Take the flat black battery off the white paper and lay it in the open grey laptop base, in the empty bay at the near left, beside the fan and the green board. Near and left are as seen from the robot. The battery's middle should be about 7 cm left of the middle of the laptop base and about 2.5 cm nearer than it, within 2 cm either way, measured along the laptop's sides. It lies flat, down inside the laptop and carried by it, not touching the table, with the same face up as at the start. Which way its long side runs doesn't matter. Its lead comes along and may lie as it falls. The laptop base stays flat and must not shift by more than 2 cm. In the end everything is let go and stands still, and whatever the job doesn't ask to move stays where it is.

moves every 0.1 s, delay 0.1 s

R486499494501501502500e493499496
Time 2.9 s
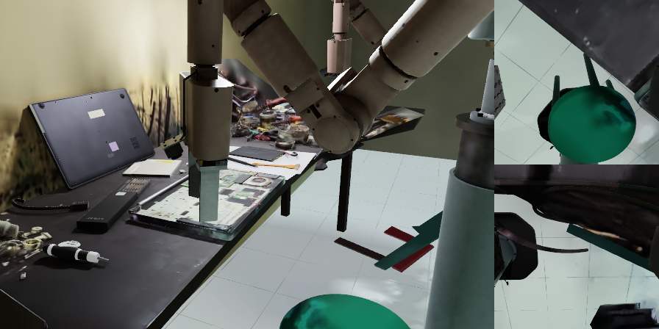C518 R574554584503600502540497591082e619518593 L484563395495600502471496596082e534532397

R447493479503502510500e473493484
R407485459506502518500e453486468
R383472442509501523500e441477456
R382460433510499526500e441469451
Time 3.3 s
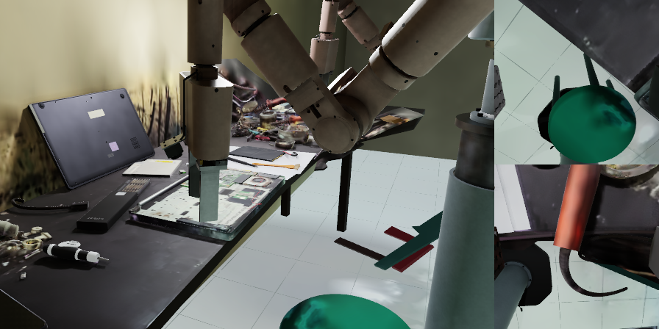C518 R550552573489599508545498589082e609515585 L484563395495600502471496596082e534532397

R400455435510498524500e453469455
R436464453507498517500e470476468
R472479477503498508500e487488486
R491490494500499503500
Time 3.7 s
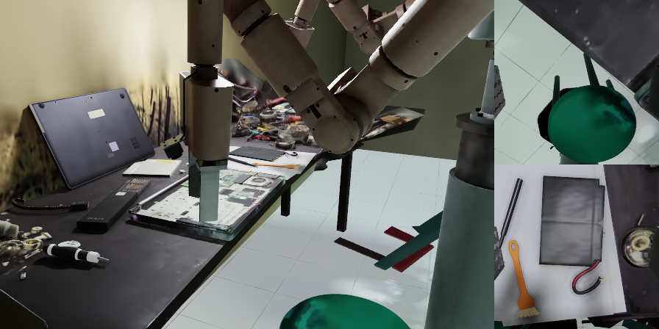C518 R518539551463591519544499590082e593506570 L484563395495600502471496596082e534532397

R496494498
R497495498
R497495498
R496494499
R498496499
R499498499
hold
R496502500e500501500
R487508501499500501500e500502498
R476518503498501502500e500505495
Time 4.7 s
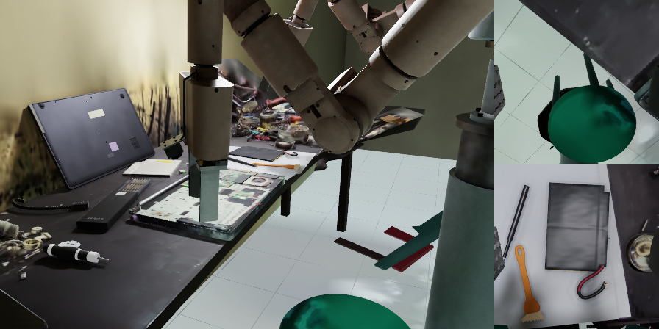C518 R515539551461590518544501590082e593505569 L484563395495600502471496596082e534532397

R467528507498503503500e499508492
R462537510499503503500e499509490
R460544513500503503500e499510488
R463550517501503502500e499510487
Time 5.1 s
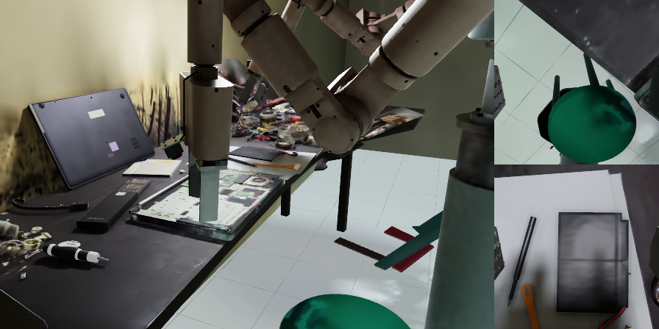C518 R501550554458589518547505588082e592508566 L484563395495600502471496596082e534532397

R468554519502502502500e500511487
R475555520503501502500e501511489
R482552519504500501500e501510490
R489545516504500501500e501508491
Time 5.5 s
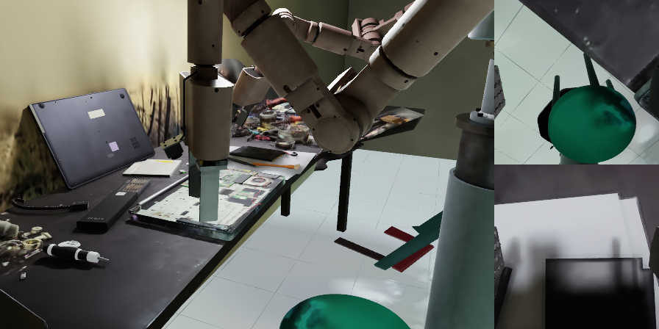C518 R488572562455587522549503587082e592512561 L484563395495600502471496596082e534532397

R494534511e501507493
R497521507502499500500e500504496
R499509502e500501498
hold
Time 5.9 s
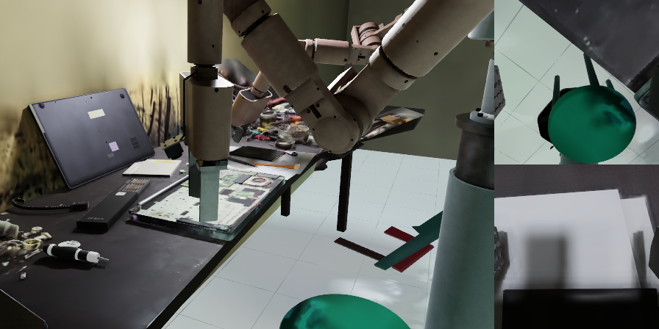C518 R486584567455585525549500587082e593514559 L484563395495600502471496596082e534532397

hold
hold
hold
R500500500500500500476
R501501501499500500476
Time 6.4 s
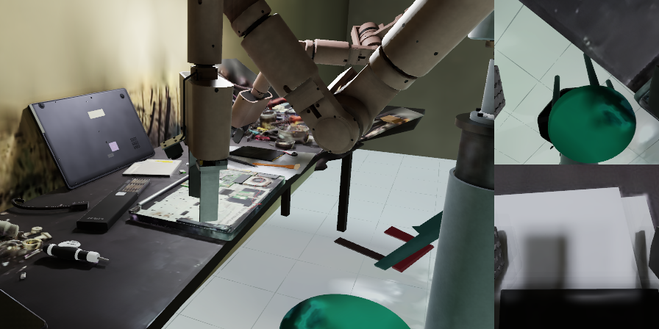C518 R486585567455585525549500587075e593514559 L484563395495600502471496596082e534532397

R501502501499500500489
R502502501
R502502501
R502502501
